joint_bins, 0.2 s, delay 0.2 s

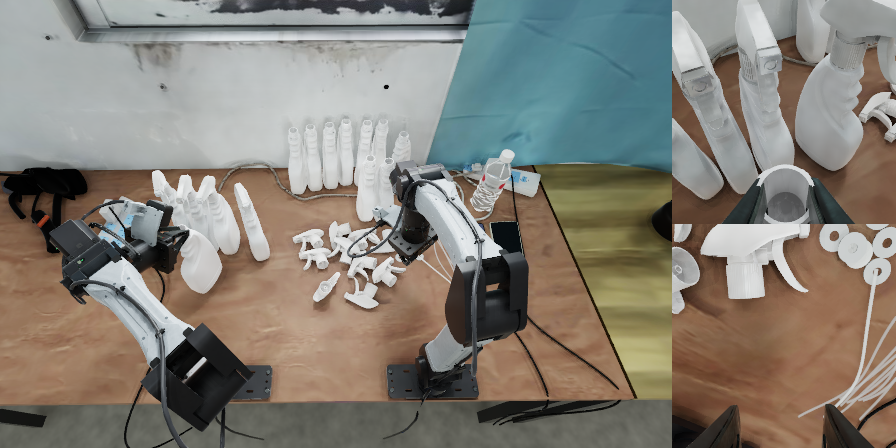R joints 12 91 77 -82 4 -28, 248 -191 150, -8 -9 -99, 64 -77 2, 40. L joints 50 63 58 -59 56 58, 251 311 249, 79 -35 -51, -39 -92 2, 20. Camera -153 -7 899, 55 -1 -84, -1 -100 1

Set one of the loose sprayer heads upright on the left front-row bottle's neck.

134 137 124 136 129 131 103 133 140 130 129 130 138 0
